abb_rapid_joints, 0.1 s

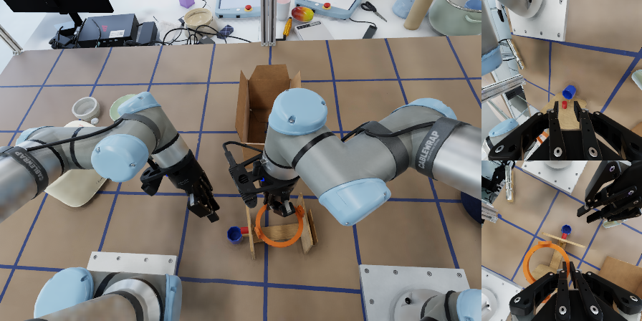R joints 126 -99 125 -117 -83 -82, 227 -9 172, -7 12 -99, 88 47 0, 11. L joints -90 -77 -135 -85 67 -98, 215 131 131, -42 -40 -82, 86 12 -50, 36. Camera 1 -2 775, 49 10 -87, 6 -100 -8
T_ROB_R: MoveAbsJ [125.6,-98.9,124.6,-117.5,-82.5,-82.2], vmax, fine, tool0;
T_ROB_R: g_MoveTo 10.5;
T_ROB_L: MoveAbsJ [-90.2,-76.8,-135.2,-84.5,66.6,-97.7], vmax, fine, tool0;
T_ROB_L: g_MoveTo 36.2;

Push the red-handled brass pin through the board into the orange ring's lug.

T_ROB_R: MoveAbsJ [125.6,-98.9,124.6,-117.3,-82.5,-82.2], vmax, fine, tool0;
T_ROB_R: g_MoveTo 0.2;
T_ROB_L: MoveAbsJ [-92.0,-77.7,-135.4,-82.7,65.8,-99.5], vmax, fine, tool0;
T_ROB_L: g_MoveTo 36.1;
